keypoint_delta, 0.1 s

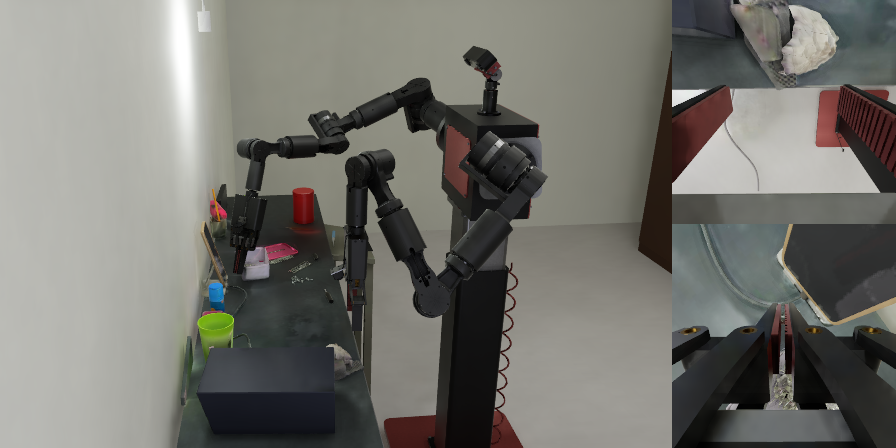R -290 783 1757, -18 93 -30, -86 0 51, 3. L 42 718 1316, -1 100 -2, -9 2 100, 86. Camera 839, 0 34 94, 100 0 0

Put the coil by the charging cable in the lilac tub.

R501486501495500503503500499 L500500500500500501500501501
